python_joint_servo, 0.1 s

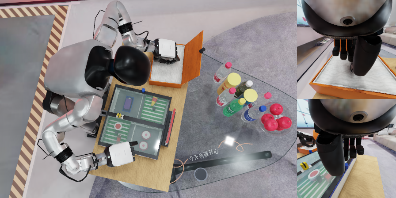R joints 11 -34 -59 -8 -46 -64 -2, 125 -232 278, 2 25 -97, 88 45 13, 35, tips 6 87 208, -10 172 200, -14 78 131, -32 79 122, -52 87 116. L joints -27 69 -28 -36 12 59 25, 250 238 238, 9 -33 -94, -100 -7 -7, 15, tips -58 -102 196, -70 -160 185, -50 -79 119, -66 -79 108, -83 -83 96. Camera 234 -315 1457, -4 27 -96, 99 16 0
right.servo_j([0.191, -0.598, -1.024, -0.134, -0.810, -1.125, -0.037])
right.gripper.move(0.035)
right.move_thumb(0.006, 0.087, 0.208)
right.move_index(-0.010, 0.172, 0.200)
right.move_middle(-0.014, 0.078, 0.131)
right.move_ring(-0.032, 0.079, 0.122)
right.move_little(-0.052, 0.087, 0.116)
left.servo_j([-0.464, 1.203, -0.485, -0.626, 0.207, 1.029, 0.435])
left.gripper.move(0.015)
left.move_thumb(-0.058, -0.102, 0.196)
left.move_index(-0.070, -0.160, 0.185)
left.move_middle(-0.050, -0.079, 0.119)
left.move_ring(-0.066, -0.079, 0.108)
left.move_little(-0.083, -0.083, 0.096)

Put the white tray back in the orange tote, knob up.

right.gripper.move(0.037)
right.move_thumb(0.006, 0.088, 0.208)
right.move_index(-0.010, 0.171, 0.200)
right.move_little(-0.051, 0.087, 0.115)
left.servo_j([-0.488, 1.184, -0.515, -0.594, 0.217, 1.024, 0.434])
left.gripper.move(0.000)
